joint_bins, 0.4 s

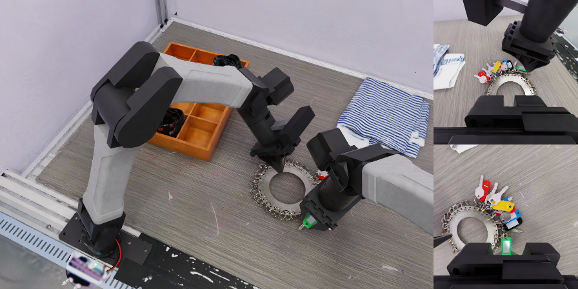R joints 43 96 62 -48 7 70, 208 -83 38, 18 0 -98, -45 -89 -9, 18. L joints -31 114 79 -38 45 65, 306 17 43, -18 -71 -68, -97 23 2, 0. Camera -126 -3 719, 53 22 -82, 40 -92 1

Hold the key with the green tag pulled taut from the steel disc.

128 128 128 128 128 128 0 128 128 128 128 128 128 0
